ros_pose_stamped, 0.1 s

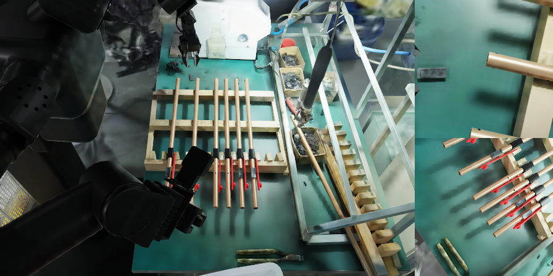R 330 -300 334, 21 37 -91, 87 -49 0, 29. L 244 507 79, 4 -13 -99, -96 -26 0, 28. Camera 384 -610 1039, -4 60 -80, 100 6 0
right_pose: {position: {x: 0.3299, y: -0.2995, z: 0.3336}, orientation: {x: -0.843, y: -0.493, z: -0.187, w: 0.108}}
right_gripper: {position: 0.0294}
left_pose: {position: {x: 0.2439, y: 0.5074, z: 0.0785}, orientation: {x: 0.793, y: -0.605, z: 0.057, w: 0.041}}
left_gripper: {position: 0.0285}

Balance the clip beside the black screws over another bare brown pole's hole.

right_pose: {position: {x: 0.3297, y: -0.2994, z: 0.3338}, orientation: {x: -0.843, y: -0.493, z: -0.187, w: 0.109}}
right_gripper: {position: 0.0295}
left_pose: {position: {x: 0.2436, y: 0.5068, z: 0.0703}, orientation: {x: 0.795, y: -0.603, z: 0.054, w: 0.044}}
left_gripper: {position: 0.0300}
